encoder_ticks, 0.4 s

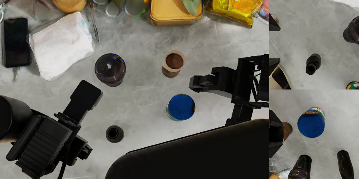R joints -51 -81 93 -142 40 5 41, 259 -152 175, 24 42 -87, 37 79 48, 29. L joints -52 63 -76 -138 149 62 87, 189 182 217, 1 0 -100, -70 -71 0, 52. Camera 161 42 899, 17 -4 -98, -24 -97 0
1472,1126,3104,435,2506,2108,2518,29,1451,2767,1180,477,3743,2758,3037,52

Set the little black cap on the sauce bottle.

1550,1219,3062,407,2716,2105,2566,0,1451,2767,1180,477,3743,2758,3037,52
